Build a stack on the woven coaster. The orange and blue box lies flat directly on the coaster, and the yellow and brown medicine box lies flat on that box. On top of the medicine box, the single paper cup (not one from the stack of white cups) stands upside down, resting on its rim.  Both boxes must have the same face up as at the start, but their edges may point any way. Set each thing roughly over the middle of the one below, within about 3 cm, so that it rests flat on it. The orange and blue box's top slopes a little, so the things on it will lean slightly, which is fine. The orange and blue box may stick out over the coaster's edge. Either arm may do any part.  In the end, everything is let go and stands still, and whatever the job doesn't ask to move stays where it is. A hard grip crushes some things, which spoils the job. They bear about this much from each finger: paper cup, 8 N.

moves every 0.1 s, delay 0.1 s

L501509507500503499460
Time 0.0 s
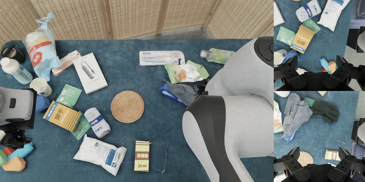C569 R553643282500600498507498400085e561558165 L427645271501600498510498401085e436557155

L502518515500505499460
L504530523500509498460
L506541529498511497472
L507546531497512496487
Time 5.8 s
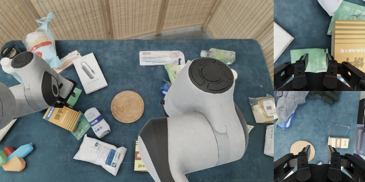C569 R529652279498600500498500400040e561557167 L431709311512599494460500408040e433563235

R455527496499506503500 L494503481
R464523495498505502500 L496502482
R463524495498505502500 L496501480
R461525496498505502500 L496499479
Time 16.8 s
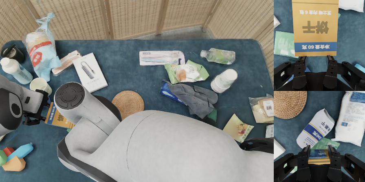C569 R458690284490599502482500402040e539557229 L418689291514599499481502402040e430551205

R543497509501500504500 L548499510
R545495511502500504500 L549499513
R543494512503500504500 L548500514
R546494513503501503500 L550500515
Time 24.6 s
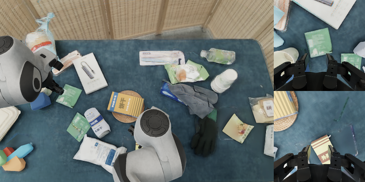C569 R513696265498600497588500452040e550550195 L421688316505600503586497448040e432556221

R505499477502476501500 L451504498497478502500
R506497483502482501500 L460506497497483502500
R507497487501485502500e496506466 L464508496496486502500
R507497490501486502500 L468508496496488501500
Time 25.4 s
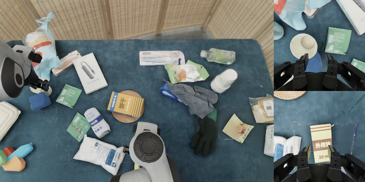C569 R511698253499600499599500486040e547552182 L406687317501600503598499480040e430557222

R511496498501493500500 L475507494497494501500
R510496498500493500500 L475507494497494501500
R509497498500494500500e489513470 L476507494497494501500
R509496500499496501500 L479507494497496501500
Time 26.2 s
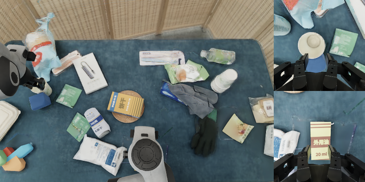C569 R511698251502600501600498495040e543556172 L402687318500600503599500489040e429557224

R507497503 L486507493497500500500
R506497503 L487506494
R505498502 L491504496
R502499501 L496502499
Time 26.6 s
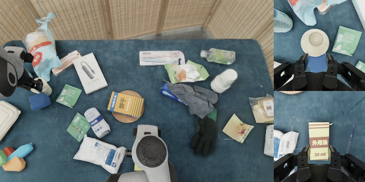C569 R513697252500600500600500494040e542557170 L399688316500600501600500491040e428558224

hold
hold
L502499500
R499501499 L502499500
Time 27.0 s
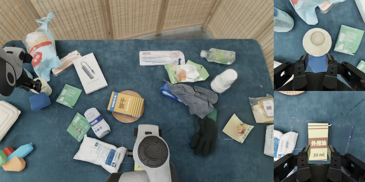C569 R513697252500600500600500496040e541558168 L398689316500600500599500489040e428558225

L502499500
L502499500
L502499500
L502499500
L502499500
hold
R498511499500500500540 L501499499500500500540
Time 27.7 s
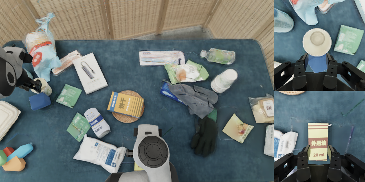C569 R513697252500600500600500496040e541558169 L398689316500600500599500489040e428558225

R497521498500500500540 L501499499500500500540
R497529498500500500540 L500508500500500500540
R496534498498501501533 L499516500500500500531
R494534497497502502520 L499523501500500500519
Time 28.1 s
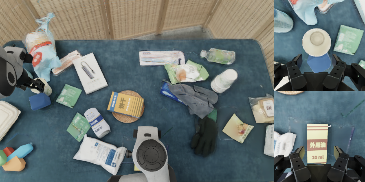C569 R514700252502600503600498497072e539556174 L398689316500600500599500489072e428558225

R492533497496502503507 L498529502500500500507
R490530498496501503500 L499531507
R488527498497501503500 L499531510
R485519498497502504500 L499523511
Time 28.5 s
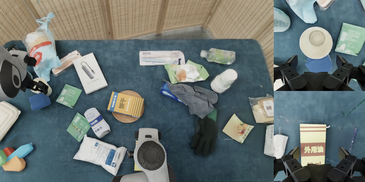C569 R516709252503600502600497497085e537553195 L398695315499600498599501488085e428560229

R484511499498502504500e511500547 L499518514502498498500
R485504500499502504500 L499513516503498498500
R486500502500502504500 L499511517503498498500
R486498502501501503500 L499509515503498498500
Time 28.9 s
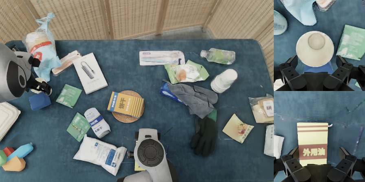C569 R516713251503600499600497496085e538552208 L399700317499600498599501488085e428562233

R486498502501500503500 L499509514502498498500
R486498503501500503500 L499509513502499498500
R488498502 L499510514
R492499501 L499510514502498498500
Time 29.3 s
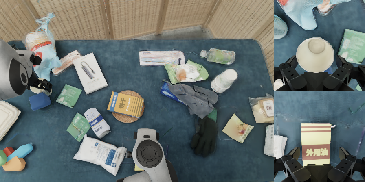C569 R514713251502600500600498496085e538552209 L399701320499600498599501487085e428564235

R496500500 L499510512502498498500
L499508509502498498500
Re498500499 L499507507502498498500
Re496500496 L499506506502498498500
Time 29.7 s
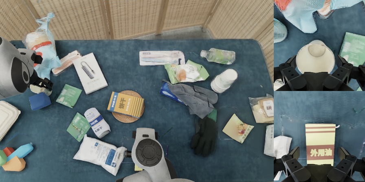C569 R512713252499600500600501495085e540552211 L399702322499600498599501487085e428565237

L499505505502498498500
R502500501 L499505505502498498500
R503500502 L498504504
R503500502 L498504503
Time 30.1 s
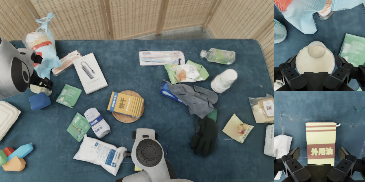C569 R512713251499600499600501495085e540552211 L399702323500600499599500488085e428566238

R502500501 L499502502
R502500501
R502500501
hold
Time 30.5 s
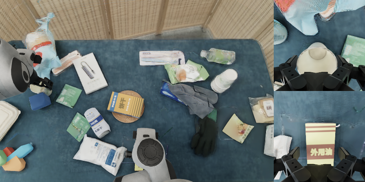C569 R512713251498600499600502495085e540552211 L399703323501600500599499489085e428566239

hold
R502500501
R502500502
R502500501
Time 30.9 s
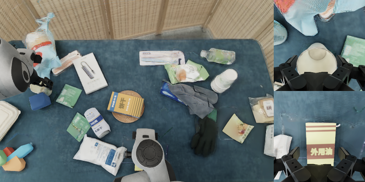C569 R512713251499600500600501496085e539552210 L399703324501600500599499489085e428566239

hold
hold
hold
hold
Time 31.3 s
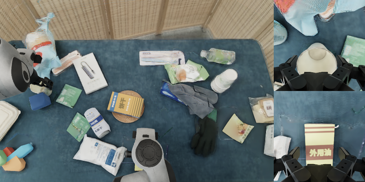C569 R513713252500600500600500496085e538552209 L399703324501600500599499489085e428566239

hold
R499500499500500500460 L500499499500500500483
R499500499500500500460 L500499499500500500483
R499500499500500500460 L500499499500500500484
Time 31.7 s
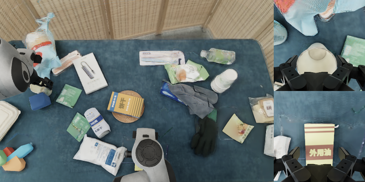C569 R513713252500600500600500496077e538552209 L399703324501600500599499489076e428566239

R499500500500500500460
R500500500500500500460
R500500500500500500460 L500500500
R500500500500500500460
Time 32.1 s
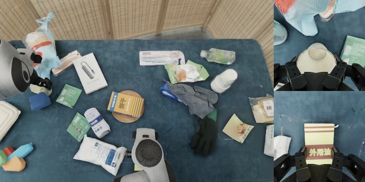C569 R513713252500600500600500496049e538552209 L399703324501600500599499489068e428566239

R500500500500500500460
hold
R498493503 L500488500
R497485507 L500475500
R495480511e483504439 L500461500
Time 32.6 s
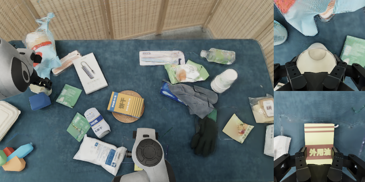C569 R513713251499600499600500494049e538552207 L399703324501600500599499489068e428566238

R493476517502498499490e481506432 L500451498
R493473522505498498490 L500445497
R499480519505499497490 L499459496
R501478524503499497490 L505464493498500495500
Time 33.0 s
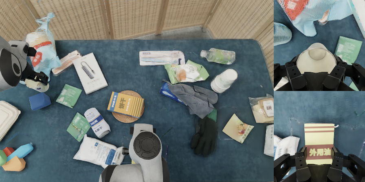C569 R509707254498600498600502495049e534553194 L400690325503600502599497489068e428561231

R501475529 L512467491497499488500
R498472536501499499490 L518473490497498482500
R497469541501497498490 L520476491497498479500
R502478533501497497490 L515484494498499484500
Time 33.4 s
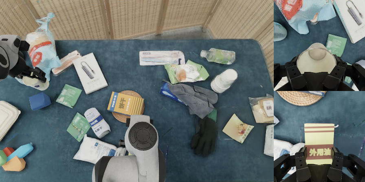C569 R505699262497600500600503496049e532556184 L404680323516599501598484490068e428558225

R505487530500490496490 L517486494498499482500
R507494528500484495490 L521486494498498480500
R507500527500479495490 L525484493498498477500
R503504527499476496490 L525482493498498475500
